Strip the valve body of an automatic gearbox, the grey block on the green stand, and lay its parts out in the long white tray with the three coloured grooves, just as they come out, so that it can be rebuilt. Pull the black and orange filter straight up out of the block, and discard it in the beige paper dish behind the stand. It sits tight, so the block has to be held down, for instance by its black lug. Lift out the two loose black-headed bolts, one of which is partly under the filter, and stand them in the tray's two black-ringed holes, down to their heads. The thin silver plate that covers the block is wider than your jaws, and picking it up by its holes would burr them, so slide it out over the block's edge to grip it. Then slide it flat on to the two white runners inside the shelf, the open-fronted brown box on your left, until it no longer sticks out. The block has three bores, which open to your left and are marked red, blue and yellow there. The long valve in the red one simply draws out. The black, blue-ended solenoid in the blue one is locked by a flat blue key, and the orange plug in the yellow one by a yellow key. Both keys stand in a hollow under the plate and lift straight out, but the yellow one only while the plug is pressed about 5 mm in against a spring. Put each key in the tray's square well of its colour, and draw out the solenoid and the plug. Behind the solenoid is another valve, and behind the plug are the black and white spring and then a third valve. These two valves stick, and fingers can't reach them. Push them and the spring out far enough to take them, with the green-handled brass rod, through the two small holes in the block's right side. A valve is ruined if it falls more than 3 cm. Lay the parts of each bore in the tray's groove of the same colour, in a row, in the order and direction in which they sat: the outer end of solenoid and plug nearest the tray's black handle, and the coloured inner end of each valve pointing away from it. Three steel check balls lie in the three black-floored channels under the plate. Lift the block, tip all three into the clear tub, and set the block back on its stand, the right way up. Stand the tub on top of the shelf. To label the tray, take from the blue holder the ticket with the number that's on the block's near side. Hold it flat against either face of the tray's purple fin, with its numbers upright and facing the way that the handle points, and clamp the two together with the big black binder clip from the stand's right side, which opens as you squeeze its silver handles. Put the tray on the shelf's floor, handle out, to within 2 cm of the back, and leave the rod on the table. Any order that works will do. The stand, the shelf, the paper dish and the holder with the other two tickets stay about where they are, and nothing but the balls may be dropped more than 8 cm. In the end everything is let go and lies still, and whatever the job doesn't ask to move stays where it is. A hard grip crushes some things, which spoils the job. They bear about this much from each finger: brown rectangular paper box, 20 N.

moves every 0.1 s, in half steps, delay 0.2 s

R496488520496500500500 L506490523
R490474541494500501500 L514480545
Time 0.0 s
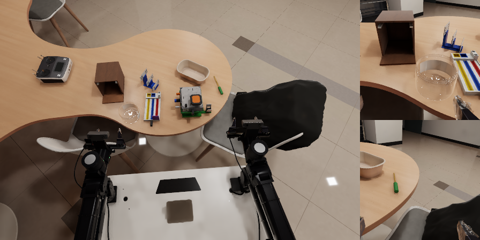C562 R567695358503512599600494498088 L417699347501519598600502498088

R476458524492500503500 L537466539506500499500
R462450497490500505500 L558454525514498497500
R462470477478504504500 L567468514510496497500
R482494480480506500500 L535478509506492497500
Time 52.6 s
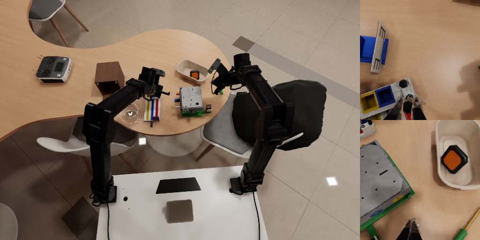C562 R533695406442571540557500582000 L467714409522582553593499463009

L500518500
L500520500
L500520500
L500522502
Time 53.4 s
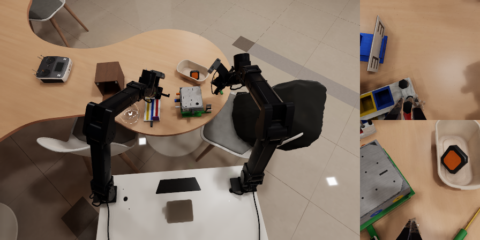C562 R533695406442571540557500582000 L466717409522581554593499464009

L500514500
L500514500
L502514500
L500512498
L500506498
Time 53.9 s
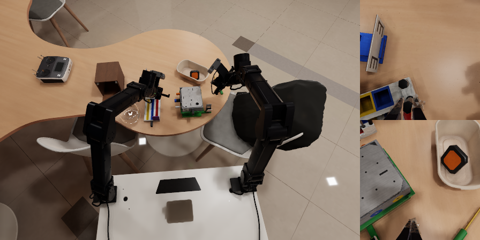C562 R533695406442571540557500582000 L466718409522581554593499464009

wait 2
L502506500
L502512500
L500514500
L500514500
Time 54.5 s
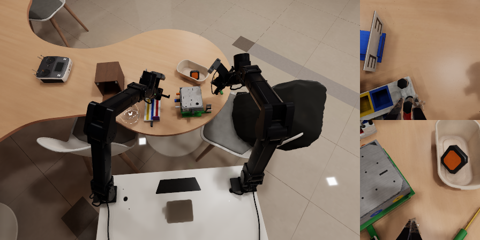C562 R533695406442571540557500582000 L466720409522582553593499464009

L502514500
L500512500
L500506500
hold
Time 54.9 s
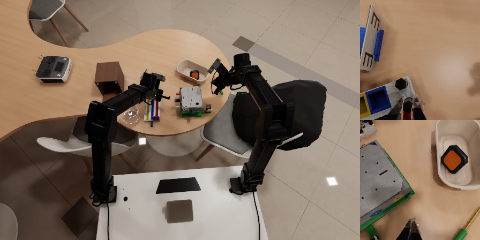C562 R533695406442571540557500582000 L466723409522582553593499464009

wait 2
L500500500500500500514
L500500500500500500513
L500500500500500500510
hold
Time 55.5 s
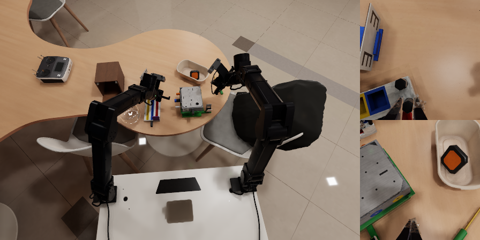C562 R533695406442571540557500582000 L466723409522582553593499464020

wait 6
L498484496
L497466490
L504444480500510502500
L512424477500520502500
L522418472498532506500
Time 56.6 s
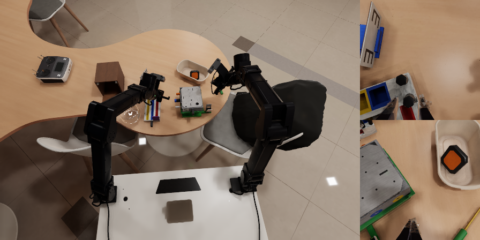C562 R533695406442571540557500582000 L466719407522582553593499463020

L529418466495540508500
L533422463493544509500
L534424459493546507500
L532434459493544507500
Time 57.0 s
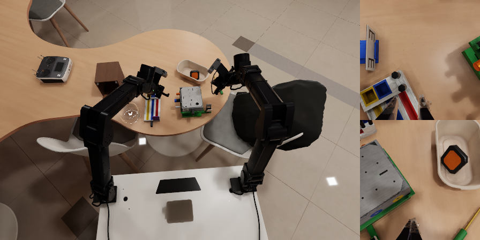C562 R533695406442571540557500582000 L470704404529584546583502444020

L532446457491544509500
L532464459491544509500
L532486457491546509500
L530504456491546509500
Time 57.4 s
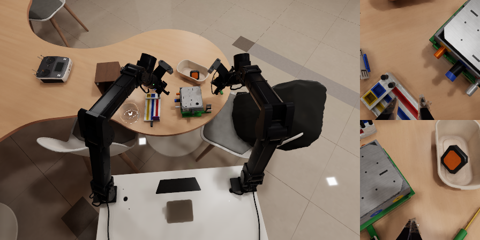C562 R533695406442571540557500582000 L476692398536586536566503425020

L532512459491546509500
L531528461491546507500
L533540461491546507500
L531544464493542507500
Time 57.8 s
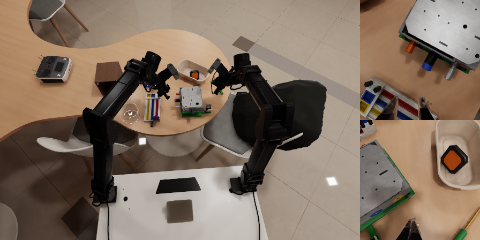C562 R533695406442571540557500582000 L481694392539590521543503410020

L527540468496536506500
L522530474496530504500
L513518483496518500500
L511516483496516500500
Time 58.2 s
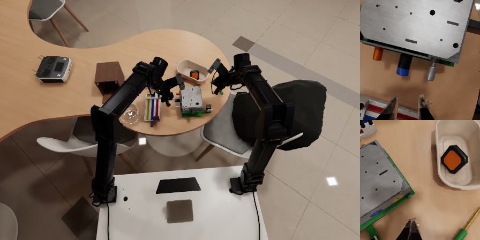C562 R533695406442571540557500582000 L485702388538592510522502403020

L513514483496514500500
L513516483496516502500
L513516483496514502500
L511510485496512500500
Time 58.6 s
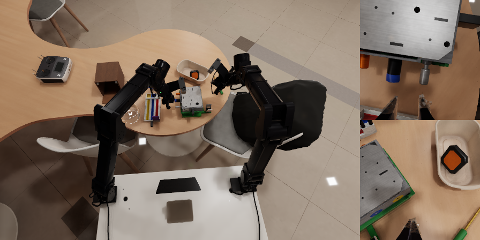C562 R533695406442571540557500582000 L487706386537593506514501401020

L511508485496512500500
L511510485496512500500
L509508485496510500500
L507504489496508498500
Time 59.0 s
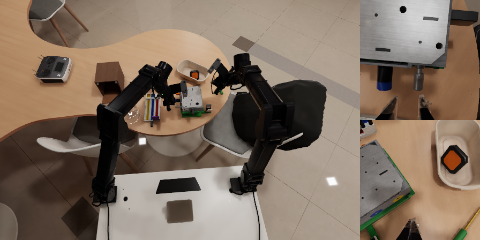C562 R533695406442571540557500582000 L488707385537593503508500400020

L505500490496504498500
L505500490
L503498490
L503498490
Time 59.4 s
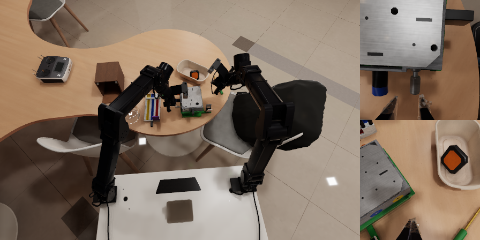C562 R533695406442571540557500582000 L489708385537593503506500400020

L503500492
L502500494
hold
hold
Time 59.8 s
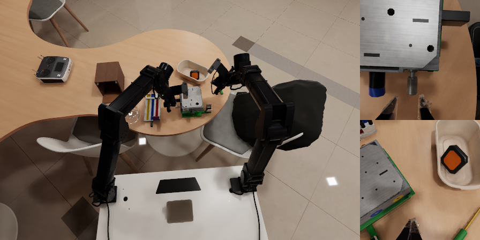C562 R533695406442571540557500582000 L489708384538593501506499400020

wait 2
L504508500
L506516501
L508518503
L508516505
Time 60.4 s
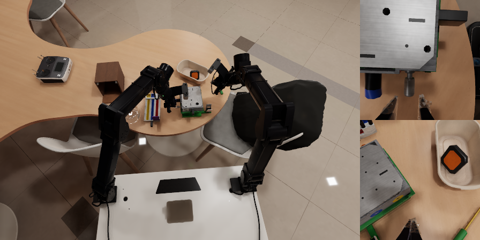C562 R533695406442571540557500582000 L489709383537593500505498400020

L506516504
L506518504
L508520505
L508520505
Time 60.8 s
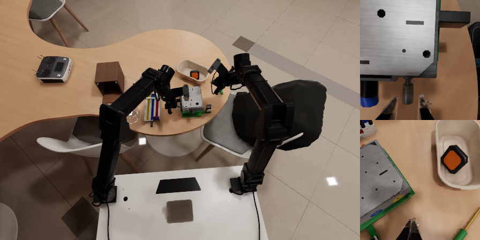C562 R533695406442571540557500582000 L490712383538593501504499400020

L506514502
L502508502
L500504504
L500504504
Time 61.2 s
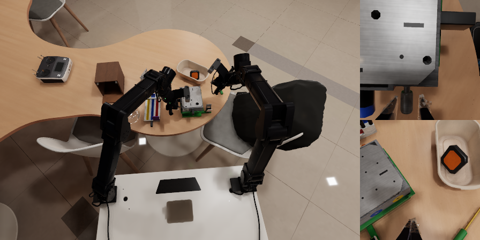C562 R533695406442571540557500582000 L491714383538593500504499400020

L500504504
L500504504500498500480
L500504504500498500480
L500504502500498502490
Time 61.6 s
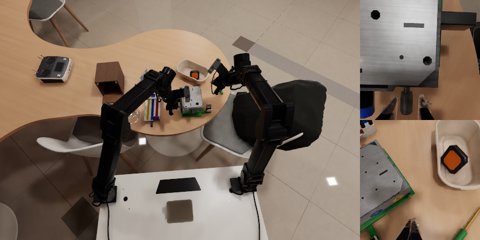C562 R533695406442571540557500582000 L492714383538592501504499400012

L500502502500498502490
L498502502500500502490
hold
hold
